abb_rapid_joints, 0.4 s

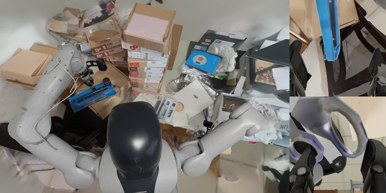R joints -119 44 40 -130 51 0 -15, 104 -455 66, 8 -2 -100, -39 -92 -1, 68. L joints 114 64 -122 -79 -45 -47 -76, 453 236 444, 2 -3 -100, -94 -35 -1, 85. Camera 24 -40 1273, 35 -2 -94, -9 -100 -1
T_ROB_R: MoveAbsJ [-118.9,44.4,39.8,-130.3,51.2,-0.1,-14.9], vmax, fine, tool0;
T_ROB_R: g_MoveTo 67.6;
T_ROB_L: MoveAbsJ [114.1,64.2,-121.8,-78.9,-45.4,-47.5,-75.7], vmax, fine, tool0;
T_ROB_L: g_MoveTo 85.3;

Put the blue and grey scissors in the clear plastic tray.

T_ROB_R: MoveAbsJ [-114.9,50.0,37.3,-133.4,52.1,-2.1,-13.4], vmax, fine, tool0;
T_ROB_R: g_MoveTo 50.1;
T_ROB_L: g_MoveTo 85.5;
